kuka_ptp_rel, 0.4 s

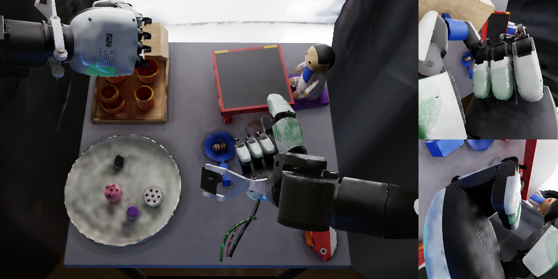R joints -22 -71 46 143 60 2, 467 -103 105, 88 -47 -7, 3 -11 99, 49, tips 36 107 75, 38 34 82, 11 74 12, 24 73 -4, 37 72 -19. L joints 9 -66 91 111 -54 25, 574 148 160, 24 0 -97, -1 -100 0, 21, tips 50 -97 59, 49 -51 62, 29 -76 1, 46 -71 -7, 57 -73 -27. Camera 149 0 702, 41 0 -91, 0 -100 0

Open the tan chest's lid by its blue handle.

R: PTP_REL {A1 -3.32, A2 1.63, A3 -2.85, A4 -7.77, A5 1.91, A6 -4.55}
R: GRIP(55.5)
L: PTP_REL {A1 0.80, A2 -8.84, A3 15.34, A4 -4.79, A5 -2.84, A6 12.18}
L: GRIP(11.2)
